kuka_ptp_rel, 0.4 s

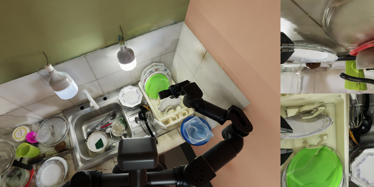R joints -86 -62 87 -114 1 32 70, 507 -245 238, 28 11 -95, 90 31 30, 29. L joints 86 54 3 -63 140 23 -83, -63 599 39, 95 0 -32, 32 -1 95, 4. Camera 15 -22 1194, 47 -1 -88, -5 -100 -2

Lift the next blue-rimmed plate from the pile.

R: GRIP(29.9)
L: PTP_REL {A1 0.04, A2 0.10, A3 0.14, A4 0.03, A5 0.02, A6 -0.18, A7 -0.06}
L: GRIP(17.2)
